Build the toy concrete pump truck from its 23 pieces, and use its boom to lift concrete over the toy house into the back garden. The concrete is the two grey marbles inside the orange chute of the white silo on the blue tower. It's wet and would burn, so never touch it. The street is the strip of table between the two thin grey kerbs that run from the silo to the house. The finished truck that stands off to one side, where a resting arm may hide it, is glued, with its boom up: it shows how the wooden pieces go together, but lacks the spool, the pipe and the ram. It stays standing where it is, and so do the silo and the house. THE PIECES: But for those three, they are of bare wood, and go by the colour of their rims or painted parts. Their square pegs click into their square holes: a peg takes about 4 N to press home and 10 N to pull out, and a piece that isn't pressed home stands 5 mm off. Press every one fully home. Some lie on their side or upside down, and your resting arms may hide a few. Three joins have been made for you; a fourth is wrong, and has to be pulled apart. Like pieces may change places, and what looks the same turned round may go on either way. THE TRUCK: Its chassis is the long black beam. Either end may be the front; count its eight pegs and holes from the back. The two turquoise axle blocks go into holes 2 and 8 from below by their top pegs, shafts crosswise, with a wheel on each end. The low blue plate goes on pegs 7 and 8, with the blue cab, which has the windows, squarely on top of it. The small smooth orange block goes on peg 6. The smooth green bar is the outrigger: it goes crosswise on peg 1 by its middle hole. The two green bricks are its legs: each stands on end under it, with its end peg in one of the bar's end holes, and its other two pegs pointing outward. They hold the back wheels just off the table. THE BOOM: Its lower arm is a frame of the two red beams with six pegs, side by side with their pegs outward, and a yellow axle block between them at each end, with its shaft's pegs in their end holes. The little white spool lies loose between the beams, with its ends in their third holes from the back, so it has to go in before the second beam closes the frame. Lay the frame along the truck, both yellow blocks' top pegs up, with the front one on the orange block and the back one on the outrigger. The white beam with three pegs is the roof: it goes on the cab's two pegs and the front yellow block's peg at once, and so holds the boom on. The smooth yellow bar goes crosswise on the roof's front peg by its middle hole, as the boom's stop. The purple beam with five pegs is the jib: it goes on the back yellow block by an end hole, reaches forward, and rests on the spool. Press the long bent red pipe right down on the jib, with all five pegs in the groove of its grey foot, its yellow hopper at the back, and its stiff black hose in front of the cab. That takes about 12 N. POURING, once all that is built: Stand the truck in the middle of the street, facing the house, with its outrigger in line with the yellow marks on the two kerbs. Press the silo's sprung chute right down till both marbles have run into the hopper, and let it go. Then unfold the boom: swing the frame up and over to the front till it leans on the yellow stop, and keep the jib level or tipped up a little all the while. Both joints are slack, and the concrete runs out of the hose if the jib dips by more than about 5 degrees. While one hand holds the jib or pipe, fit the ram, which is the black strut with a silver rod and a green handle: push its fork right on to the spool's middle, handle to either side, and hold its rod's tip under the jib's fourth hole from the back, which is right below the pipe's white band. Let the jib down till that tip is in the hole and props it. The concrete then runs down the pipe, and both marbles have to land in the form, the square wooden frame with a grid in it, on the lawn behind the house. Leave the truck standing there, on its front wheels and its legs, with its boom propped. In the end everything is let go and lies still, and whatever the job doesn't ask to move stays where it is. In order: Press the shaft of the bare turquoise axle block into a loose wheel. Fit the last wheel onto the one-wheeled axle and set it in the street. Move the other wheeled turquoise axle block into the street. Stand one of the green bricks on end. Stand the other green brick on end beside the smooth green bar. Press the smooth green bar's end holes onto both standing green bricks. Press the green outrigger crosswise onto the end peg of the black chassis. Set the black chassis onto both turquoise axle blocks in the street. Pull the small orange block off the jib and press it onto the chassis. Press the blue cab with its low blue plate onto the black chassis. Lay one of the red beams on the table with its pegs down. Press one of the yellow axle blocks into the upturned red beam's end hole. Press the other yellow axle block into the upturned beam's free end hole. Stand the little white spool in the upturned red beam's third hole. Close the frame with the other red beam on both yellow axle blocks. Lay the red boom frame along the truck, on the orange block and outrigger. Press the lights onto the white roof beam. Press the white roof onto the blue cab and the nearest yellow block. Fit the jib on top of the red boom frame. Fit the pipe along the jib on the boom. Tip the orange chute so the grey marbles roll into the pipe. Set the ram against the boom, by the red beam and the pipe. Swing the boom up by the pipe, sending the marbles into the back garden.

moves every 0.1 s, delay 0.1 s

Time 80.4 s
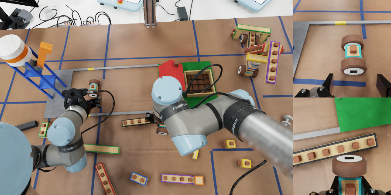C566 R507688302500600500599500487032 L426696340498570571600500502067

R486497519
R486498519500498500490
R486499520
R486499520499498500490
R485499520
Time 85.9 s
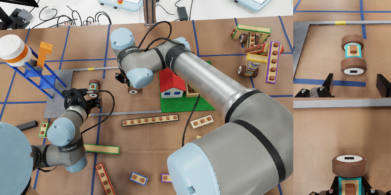C566 R474699354500600500600500502032 L426695340498570571600500502067

R499506499
R499506499
R499506499
R499505499
R499505499
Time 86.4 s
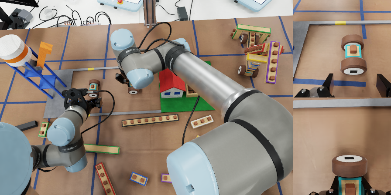C566 R474700354500600500600500502032 L426695340498570571600500502067

R499505498
R500505498
R500504498
R500504499
R499503499
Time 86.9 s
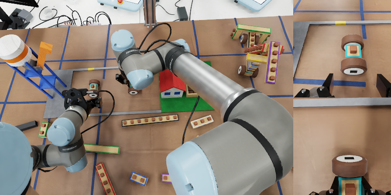C566 R474701354500600500600500502032 L426695340498570571600500502067

R499502499
R499502499
hold
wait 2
R500500500500500500516
R500500500500500500516
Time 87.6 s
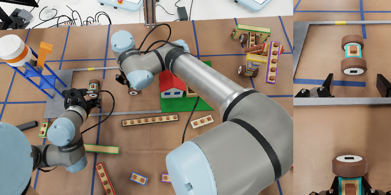C566 R474702354500600500600500502032 L426695340498570571600500502067

R500499500500500500516
R500499500500500500516
R500499500500500500514
hold
hold
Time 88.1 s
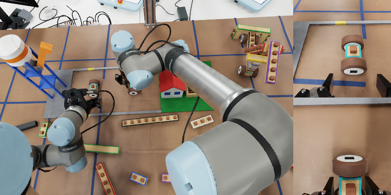C566 R474702354500600499600500502048 L426695340498570571600500502067

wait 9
R500495500 L499500497498500500484
R500491500 L497500494495500500484
R500486500 L494500489492500500484
R500481500 L492500484489501500490
R500478500 L490500481487501500495
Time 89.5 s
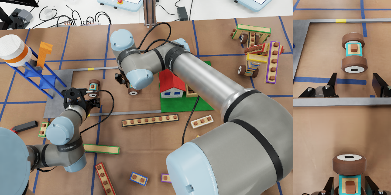C566 R474700354500600500600500502048 L426695338498573569600500502054

R500479500 L490500481487501500500
R500482500 L490500480486501500500
R500486500 L489500479486501500500
R500488500 L489500478485501500500
R500490500 L488499478485501500500
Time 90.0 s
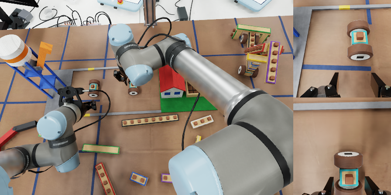C566 R474694354500600500600500502048 L423696333499582558600501501051

R500492500 L491499483488501500500
R500495500 L490499483488501500500
R500497500 L490499483488501500500
L489499481487501500500
L488499479486501500500
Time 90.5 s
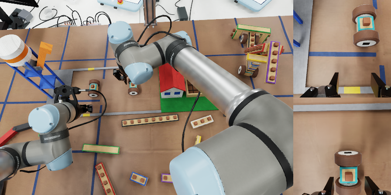C566 R474692354500600500600500502048 L419696327499589546600501500051

L491499484488501501500
L490499483488501501500
L490499483488501501500
L489498481487501500500
L488498479485501500500
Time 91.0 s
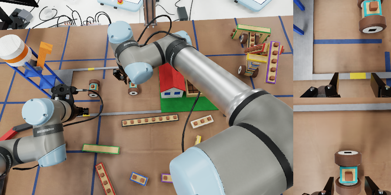C566 R474692354500600500600500502048 L416696321499594534600502499051

L490498484488501500500
L490498483488501500500
L490498482488501500500
L489499481487501500500
L488499479486501500500
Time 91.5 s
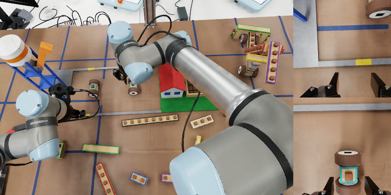C566 R474692354500600500600500502048 L413695316499598520600502497051

L490499484488501500500
L490498483488501500500
L490498483487501500500
L489498481486501500500
L488498479485501501500
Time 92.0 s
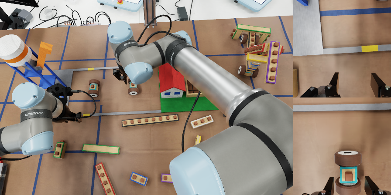C566 R474692354500600500600500502048 L410695310499600507600502496051

L490498484489501501500
L490498483488501501500
L490499482488501500500
L489499481487501500500
L488499479486501500500
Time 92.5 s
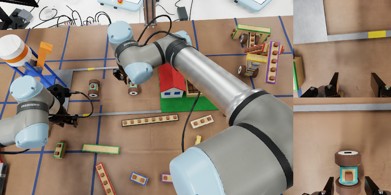C566 R474692354500600500600500502048 L407695305498600494600502495051

L490499483488501500500
L490499484488501500500
L491499484489501500500
L491499484489501500500
L491499484489501500500
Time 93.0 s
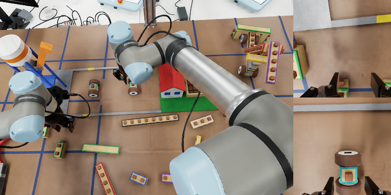C566 R474692354500600500600500502048 L404694300497598481600501493051

L491499485489501500500
L492499486490501500500
L494499490493501500500
L494500491493501500500
L495500492494501500500
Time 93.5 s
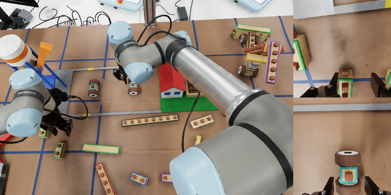C566 R474692354500600500600500502048 L401694295497596471600501492051

L495500492494500500500
L495500492494500500500
L495499492494500500500
L495499493495500500500
L495499494495500500500
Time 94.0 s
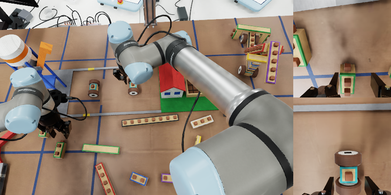C566 R474692354500600500600500502048 L400694293497594465600501492051

L496500494496501500500
L496500495496501500500
L497500495496501500500
L497500496497500500500
L497500496497500500500
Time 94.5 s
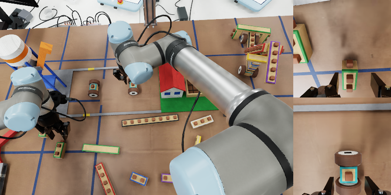C566 R474692354500600500600500502048 L399694291496592461600500491051

L497500496
L497500496497500500500
L497500496497500500500
L498500496497500500500
L498500497497500500500
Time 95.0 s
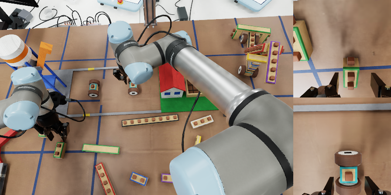C566 R474692354500600500600500502048 L398694290496591458600500491051

L498500497497500500500
L497500497497500500500
L497500497
L498500497
L498500498
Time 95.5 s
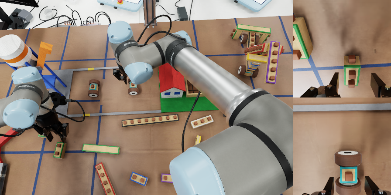C566 R474692354500600500600500502048 L398694289496590456600500491051

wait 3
L500502499
L500505498
L500509496
L500512494
L499514493
L499513493
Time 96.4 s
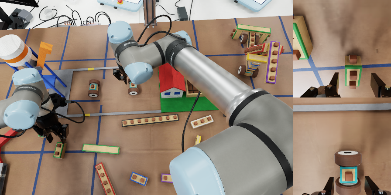C566 R474692354500600500600500502048 L397695288496589455600500491051

L499513493
L500512493
L500511494
L500510494
L500509495
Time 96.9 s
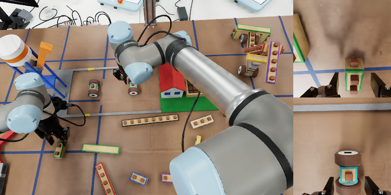C566 R474692354500600500600500502048 L397699286496589455600500491051

L500508495
L500507496
L500507497
L500506497
L500506497
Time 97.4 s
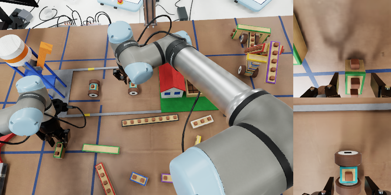C566 R474692354500600500600500502048 L397701285496589455600500491051

L500505497
L500505497
L500505497
L500505498
L500504498
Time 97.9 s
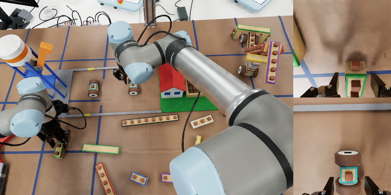C566 R474692354500600500600500502048 L397703284496589455600500491051

L500504498
L501504498
L501504498
L501504497
L500504497
